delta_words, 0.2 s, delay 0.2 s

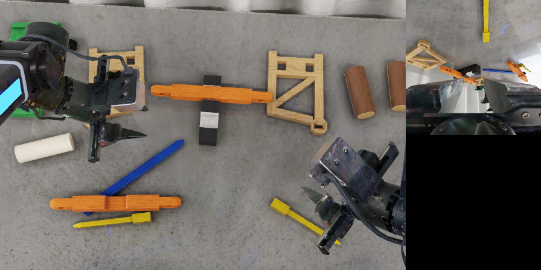R 159 711 192, -56 69 45, -64 -1 -77, 33. L -102 776 311, 74 68 -1, 3 -2 100, 42. Camera 834, 0 94 35, 100 0 0

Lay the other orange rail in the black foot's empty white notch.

R right 0 tipaway 0 open 1 L left 42 down 1 near 50 tipnear 1 ccw 2 tipright 1
